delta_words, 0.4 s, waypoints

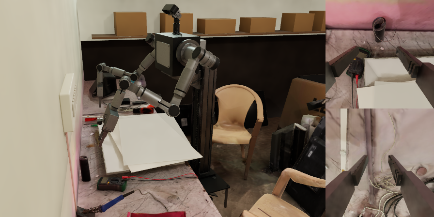R -512 776 2204, -6 100 -4, -24 2 97, 34. L -306 632 1265, -41 90 -10, -23 0 97, 62. Base. Camera 843, 0 34 94, 100 0 0

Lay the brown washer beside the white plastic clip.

R right 23 up 3 away 127 tipaway 3 cw 1 tipright 4 close 1 L tipaway 0 open 1 B500500499
